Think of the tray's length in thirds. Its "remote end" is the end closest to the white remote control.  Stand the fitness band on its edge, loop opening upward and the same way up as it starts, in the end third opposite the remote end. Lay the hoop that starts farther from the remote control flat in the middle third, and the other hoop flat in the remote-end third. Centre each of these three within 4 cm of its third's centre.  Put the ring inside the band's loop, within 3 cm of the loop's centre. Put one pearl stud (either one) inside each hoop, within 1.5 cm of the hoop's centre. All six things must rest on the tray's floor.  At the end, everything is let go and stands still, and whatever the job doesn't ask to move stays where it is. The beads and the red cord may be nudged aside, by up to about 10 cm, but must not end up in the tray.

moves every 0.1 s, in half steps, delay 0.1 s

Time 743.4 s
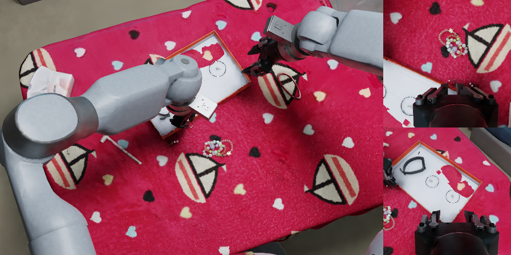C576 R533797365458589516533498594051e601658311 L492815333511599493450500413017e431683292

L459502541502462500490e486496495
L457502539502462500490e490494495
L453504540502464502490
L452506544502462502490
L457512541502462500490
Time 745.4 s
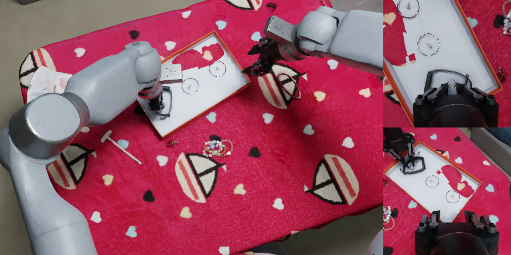C576 R533797365458589516533498594051e601658311 L473826348513599501509500400019e433686292

L498502500500502502509
hold
L498500504
L498500504
hold
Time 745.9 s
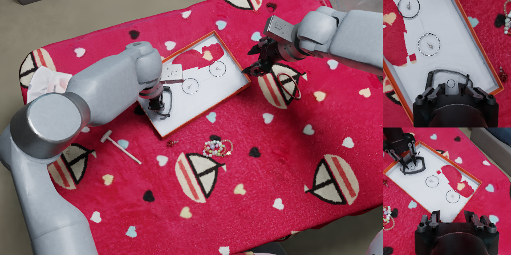C576 R533797365458589516533498594051e601658311 L474826347512599501508500400027e432684292

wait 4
L500480500
L500460500
L491428491500498498524
L484408479500498498524
L471408460500500498517
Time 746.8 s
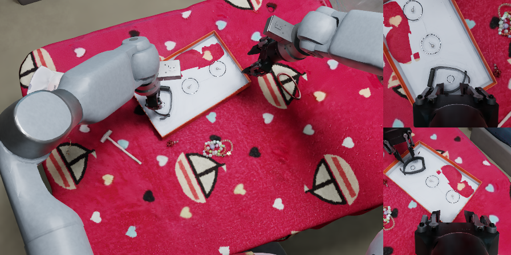C576 R533797365458589516533498594051e601658311 L470813347512599502509501400047e428676289

L466418443e449412462
L457428434e449414456
L453428436
L475458458
L496486480
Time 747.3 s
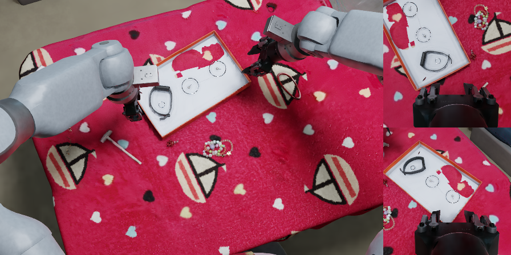C576 R533797365458589516533498594051e601658311 L460796335513599502509501400050e416659281

L505500492
hold
hold
hold
hold
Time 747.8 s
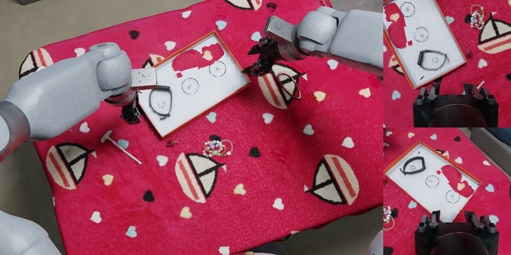C576 R533797365458589516533498594051e601658311 L461796334513599501508500400050e415658280

hold
hold
hold
hold
hold
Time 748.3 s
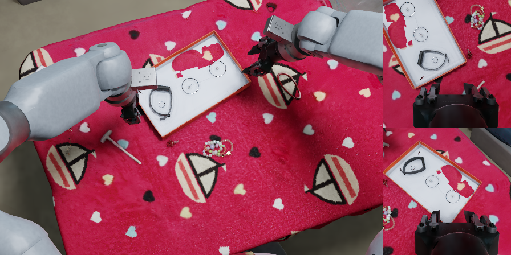C576 R533797365458589516533498594051e601658311 L461796334513599501508500400050e415658280

hold
hold
hold
hold
hold
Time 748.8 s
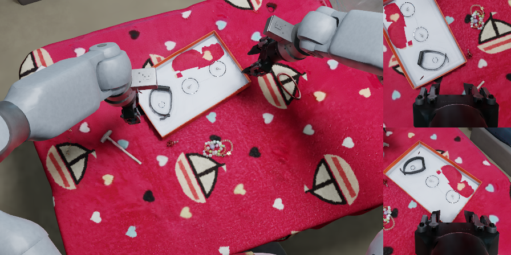C576 R533797365458589516533498594051e601658311 L461796334513599501508500400050e415658280

done
